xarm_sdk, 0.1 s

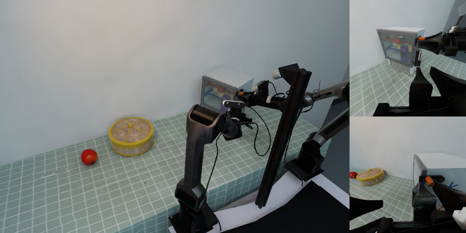R 336 -175 233, 92 35 -19, 36 -93 0, 29. L 264 -85 203, 70 -66 -26, -68 -73 1, 30. Camera -441 580 841, 73 -37 -58, -45 -89 0
right.set_servo_cartesian([335.5, -175.0, 233.0, 179.0, -79.2, 21.8])
right.set_gripper_position(251)
left.set_servo_cartesian([263.9, -85.0, 202.6, 178.5, -75.1, -41.8])
left.set_gripper_position(260)

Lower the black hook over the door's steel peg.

right.set_servo_cartesian([334.2, -176.2, 234.4, 179.0, -79.4, 21.5])
right.set_gripper_position(258)
left.set_gripper_position(263)
